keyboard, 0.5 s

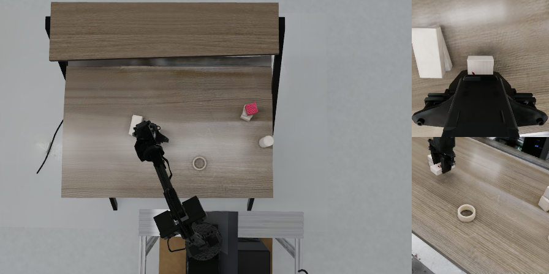R -157 1110 77, 1 100 -2, 99 -1 -17, 28. Camera 1150, 0 100 7, 100 0 0

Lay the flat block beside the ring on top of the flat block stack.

> a6 r10 w5 q21 x28
